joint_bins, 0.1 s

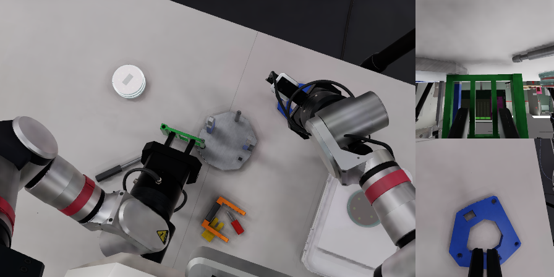R joints -60 -29 58 -58 133 -47 60, 452 -106 52, 31 17 -94, 92 -30 25, 3. L joints -51 33 -106 -93 -31 83 142, 289 121 69, 83 -2 -56, 3 100 -1, 31. Camera 165 19 1067, 15 5 -99, 33 -94 0

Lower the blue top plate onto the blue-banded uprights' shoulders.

128 129 128 129 128 129 128 8 128 128 128 128 128 128 128 0
